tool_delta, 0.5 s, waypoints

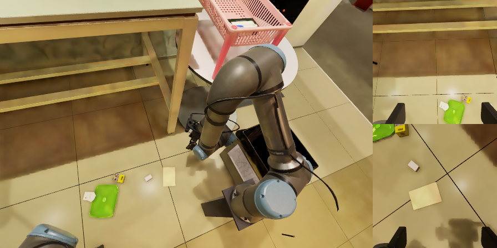R 165 976 400, -30 95 -11, 23 18 96, 87. L -523 341 109, -17 88 45, 94 1 33, 88. Camera 1394, 13 87 47, 99 -15 0

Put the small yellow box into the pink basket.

R666494684496497495501 L500500500500500500501
